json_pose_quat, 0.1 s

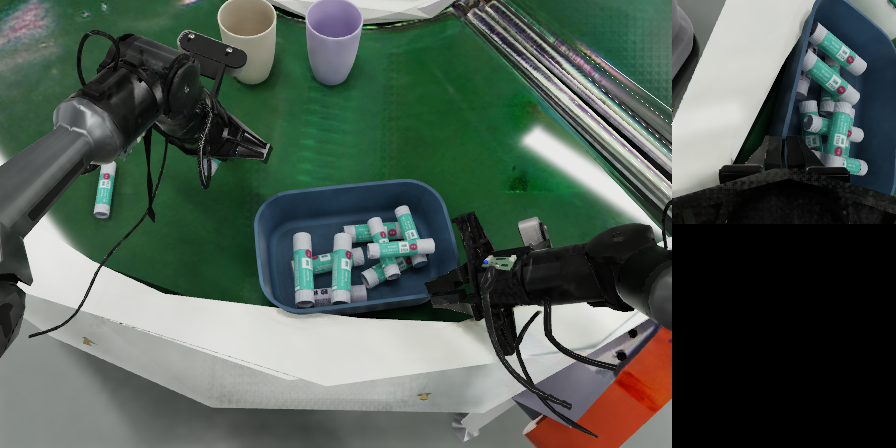R 266 -167 71, 20 63 -75, 81 33 49, 4. L 443 97 107, 32 -12 -94, 39 92 1, 18. Camera 3 2 730, 47 -7 -88, -3 -100 6
{"right": {"position": [0.266, -0.167, 0.071], "rotation": [0.077, -0.467, -0.810, -0.345], "gripper": 0.004}, "left": {"position": [0.443, 0.097, 0.107], "rotation": [0.173, 0.197, 0.965, -0.028], "gripper": 0.018}}

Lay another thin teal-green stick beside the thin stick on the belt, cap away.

{"right": {"gripper": 0.001}, "left": {"position": [0.441, 0.178, 0.100], "rotation": [0.176, 0.062, 0.982, -0.013], "gripper": 0.013}}
